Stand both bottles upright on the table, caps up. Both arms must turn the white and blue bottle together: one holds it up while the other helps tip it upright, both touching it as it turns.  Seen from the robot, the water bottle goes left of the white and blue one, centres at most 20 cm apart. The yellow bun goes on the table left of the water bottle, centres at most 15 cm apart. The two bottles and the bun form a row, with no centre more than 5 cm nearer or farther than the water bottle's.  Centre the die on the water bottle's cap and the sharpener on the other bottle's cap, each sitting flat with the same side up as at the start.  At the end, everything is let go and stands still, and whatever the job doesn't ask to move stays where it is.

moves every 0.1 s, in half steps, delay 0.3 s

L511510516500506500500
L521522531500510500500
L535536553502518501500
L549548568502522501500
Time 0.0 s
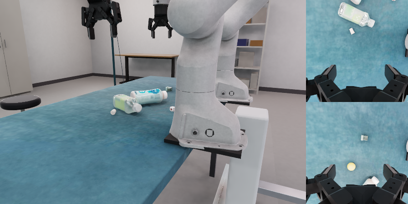C516 R512496542502600501590499457085e619410493 L460498430504600496589495454085e563409380

L551554571502522501500
L555556573502524501500
L553556572503522499500
L555558573503522499500
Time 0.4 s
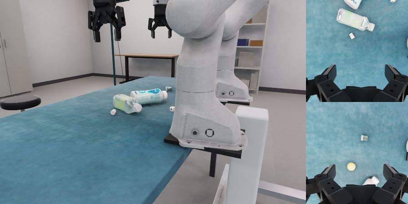C516 R512496542502600501590499457085e619410493 L463501436502600495585496447085e562409379

L543548556503518497500
L542550558502518496500
L542552563502518496500
L549558572502522496500
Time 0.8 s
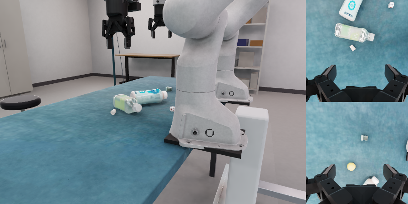C516 R512496542502600501590499457085e619410493 L471508446500600496578498437085e561409378

L541550560502518496500
L543554561500518496500
L544554563500518496500
L550558570502520496500
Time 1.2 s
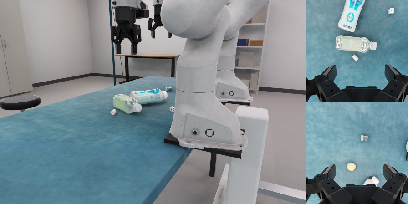C516 R512496542502600501590499457085e619410493 L476513455498600497571499429085e558408379

L544552559500516496500
L546556560500518496500
L547558562500518496500
L550562570502520496500
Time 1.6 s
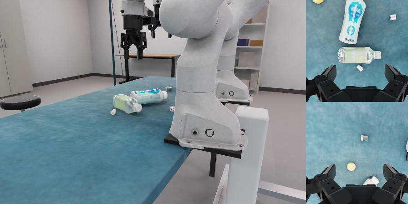C516 R512496542502600501590499457085e619410493 L482519463497600497563500422085e553406382

L544552559500516496500
L541558555500516496500
L536560551500514496500
L533560550500514496500
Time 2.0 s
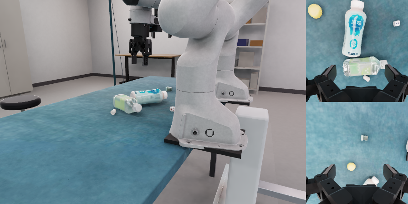C516 R512496542502600501590499457085e619410493 L488525471495600498554501416085e548404387

L530558546498512495500
L523548537498510495500
L516544529498506495500
L509540519
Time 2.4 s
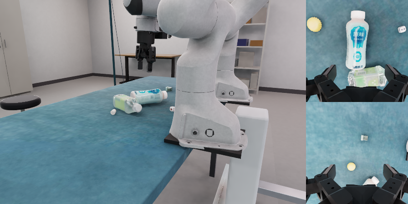C516 R512496542502600501590499457085e619410493 L492532478495600499547502412085e543403393

L505536513498504499500
L504534511
L503532508
L502532505
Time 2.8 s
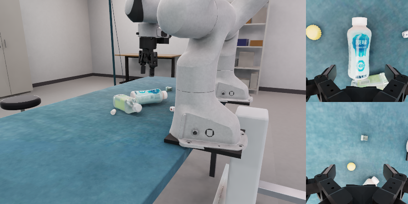C516 R512496542502600501590499457085e619410493 L495537481497600500544501410085e539402399

L502534505496502500500
L501530503
L499524502
L498520504
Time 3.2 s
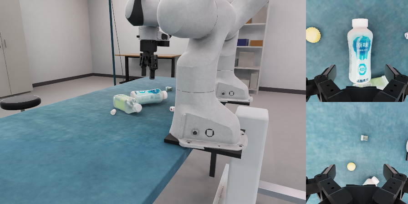C516 R512496542502600501590499457085e619410493 L495540482497600500542501409085e536402401

L497514503
L496512505
L496512505
L498512505
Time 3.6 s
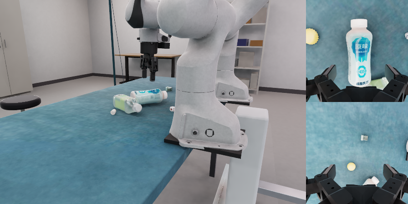C516 R512496542502600501590499457085e619410493 L496541482497600499541501409085e535402403

L498510504
L499506502
hold
hold
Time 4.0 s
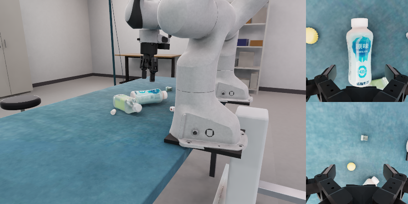C516 R512496542502600501590499457085e619410493 L495542482496600499542500409085e534402404

hold
hold
hold
hold
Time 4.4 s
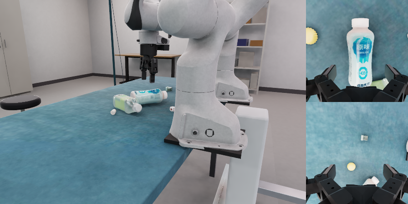C516 R512496542502600501590499457085e619410493 L495543483497600498542500409085e533402406

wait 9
L502500496
L502502496
L502502495
L502502496
hold
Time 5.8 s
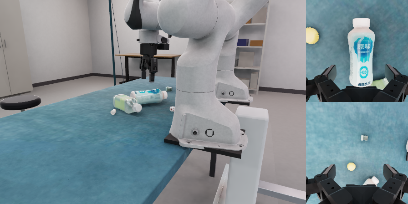C516 R512496542502600501590499457085e619410493 L495543483497600498542500409085e533402405

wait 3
L500518500
L501536498
L503560499
L503578503
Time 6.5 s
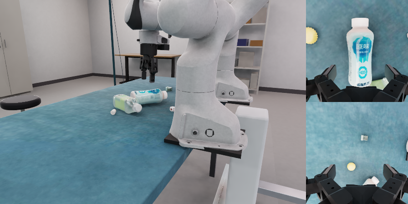C516 R512496542502600501590499457085e619410493 L495543482497600498542500409085e533402405

L504586506
L502584510501500492500
L501574512501500492500
L501562513501500492500
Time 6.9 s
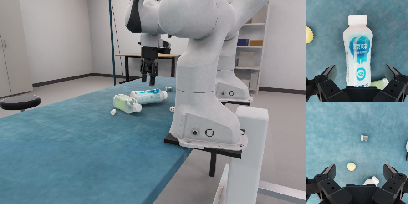C516 R512496542502600501590499457085e619410493 L495548481493600498541501409085e531403408

L498550514501498494500
L493540515501498494500
L491536516501498494500
L490536517502498495500
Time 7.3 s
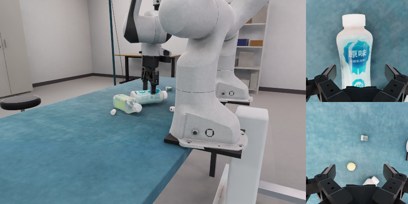C516 R512496542502600501590499457085e619410493 L497556480494600498540500409085e524404414

L491538516
L493540516502496495500
L495536515501498494500
L497530516501498494500
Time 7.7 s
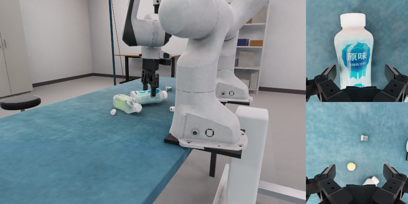C516 R512496542502600501590499457085e619410493 L496559480494600498540500408085e520405417

L496524518
L496520518
L497518516
L497518516
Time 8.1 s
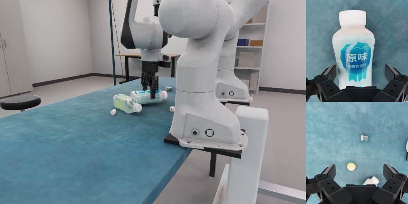C516 R512496542502600501590499457085e619410493 L496561480495600498541500409085e518406419

L499518513
L500516509
L500512504
L501506503
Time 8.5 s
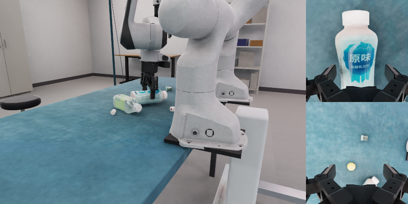C516 R512496542502600501590499457085e619410493 L496562481496600499541501409085e517407420

hold
L498494499
L499492497
L499492497
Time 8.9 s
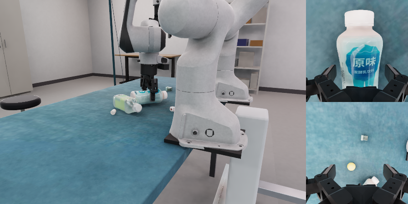C516 R512496542502600501590499457085e619410493 L496564482498600498541500409085e514408423

L499492497
L499492497
L499492497
L499492497
L499494497
L500496496
L501498494
L503500493
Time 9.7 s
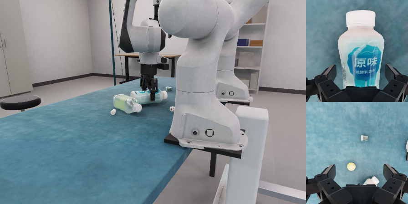C516 R512496542502600501590499457085e619410493 L496564483498600499541500409085e514408423

L503500493
L502500495
hold
hold
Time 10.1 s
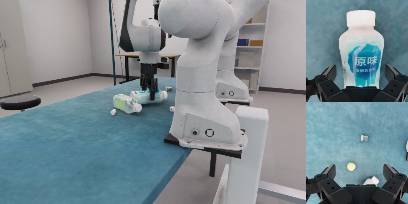C516 R512496542502600501590499457085e619410493 L495563482497600499541500409085e515408422

hold
hold
L500500500500500500460
L500500500500500500460
L500500500500500500460
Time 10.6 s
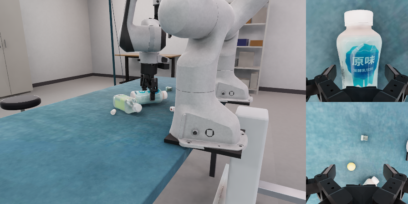C516 R512496542502600501590499457085e619410493 L496563482497600499541500409085e515408422

L500500500500500500460
L500502500498500499460
L500502500498500499460
L500504500498500499460
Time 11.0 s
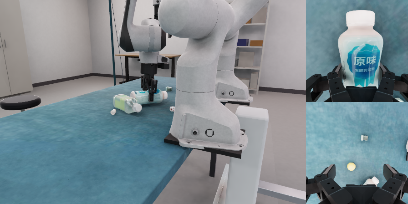C516 R512496542502600501590499457085e619410493 L496563482497600499541500409057e515408422

L500504500498500499460
hold
hold
hold
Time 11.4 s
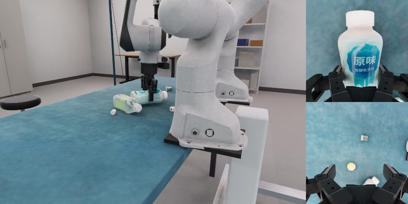C516 R512496542502600501590499457085e619410493 L496563482497600499541500409054e515408421

hold
R492510508488502508500 L500488500
R485522515475506517500 L499472502
R479532522463508525500 L499448508500496500490
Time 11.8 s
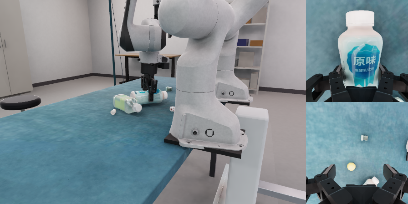C516 R512496542502600501590499457085e619410493 L496563482497600498541500409054e515408421

R476542524455508528500 L493424515504494502490
R474546524455506526500 L480404539505490502490
R471546520458506525500 L468394556506488505490
R473538512468504518500 L468408556508490506490
